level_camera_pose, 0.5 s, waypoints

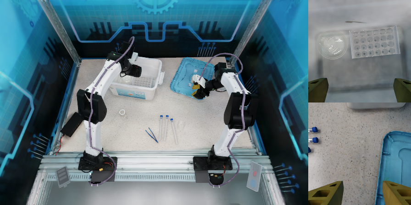R 228 827 547, -68 72 15, 20 -1 98, 40. L -135 772 650, 11 88 46, 96 1 -26, 69. Camera 959, 0 87 50, 100 0 0
R557707387432572515520499598040 L466693412511588546596501474069

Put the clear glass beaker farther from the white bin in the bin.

L502689371516594530588501452070
